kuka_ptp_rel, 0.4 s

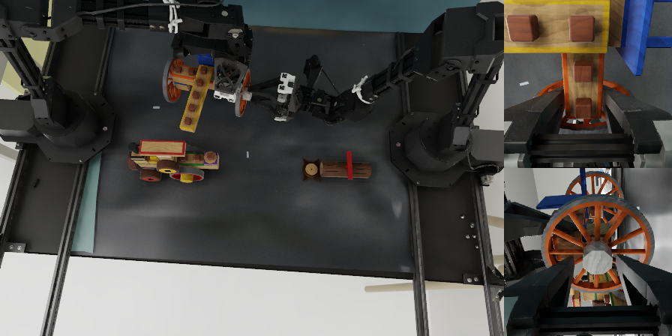R joints -10 22 49 0 -69 91, 77 2 119, 16 99 -3, -2 -2 -100, 40. L joints 10 16 -3 2 80 -161, 83 51 147, 1 7 -100, 99 -16 0, 31. Camera -307 -14 811, 27 1 -96, 7 -100 1

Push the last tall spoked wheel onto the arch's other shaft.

R: PTP_REL {A1 0.06, A2 -1.38, A3 3.77, A4 0.07, A5 -2.36, A6 -0.03}
R: GRIP(40.2)
L: GRIP(0.0)
